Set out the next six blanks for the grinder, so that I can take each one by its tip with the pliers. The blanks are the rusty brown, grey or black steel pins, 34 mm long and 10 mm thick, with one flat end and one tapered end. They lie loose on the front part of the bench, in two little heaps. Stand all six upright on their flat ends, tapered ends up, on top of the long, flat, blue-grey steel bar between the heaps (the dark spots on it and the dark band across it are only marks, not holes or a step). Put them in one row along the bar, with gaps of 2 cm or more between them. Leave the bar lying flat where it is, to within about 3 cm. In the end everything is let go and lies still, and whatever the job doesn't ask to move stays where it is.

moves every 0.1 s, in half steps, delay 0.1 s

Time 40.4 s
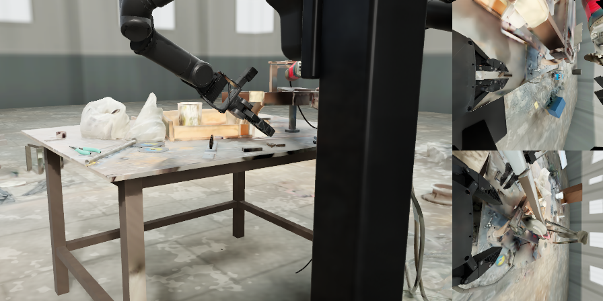C510 R599503640446555564576500564108e648463515 L539551619576560525532500405019e443466548

L500516498501500496500
L502512498501502496500
L502508498
L500506500
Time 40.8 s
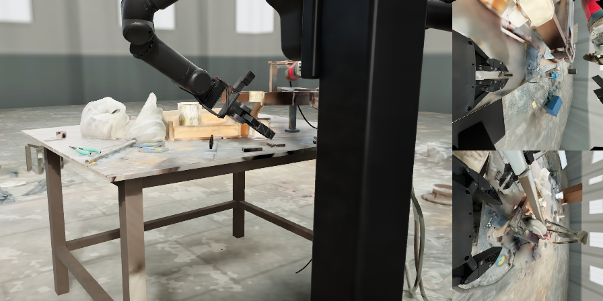C510 R599503640446555564576500564108e648463515 L538553619578557525531500405019e444468547

hold
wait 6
L513502503500498500500
L528504508500496500500
L539506512
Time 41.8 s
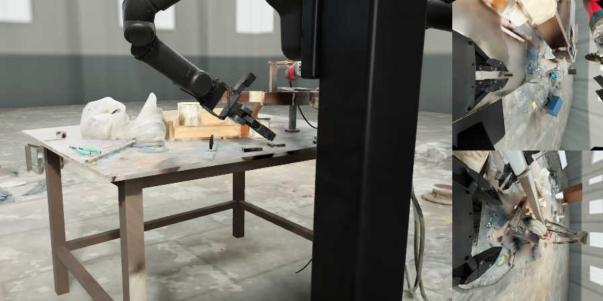C510 R599503640446555564576500564108e648463515 L540554619578558526532500405019e445469548

L543504511
L535512513
L529518512
L514520507
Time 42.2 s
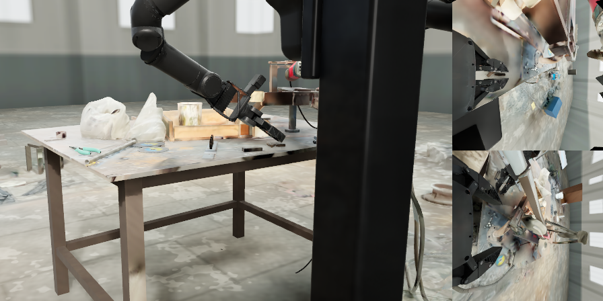C510 R599503640446555564576500564108e648463515 L548556621578557526532500405019e449472552

L503518504
L496514503
L498508500
L493504497
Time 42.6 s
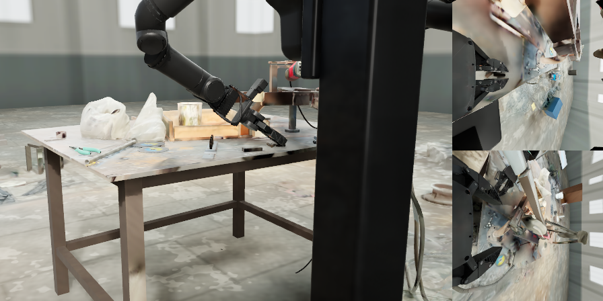C510 R599503640446555564576500564108e648463515 L549559622578557527533500405019e451474552

L489502496
L487504495
L491506496
L495506497500500500482
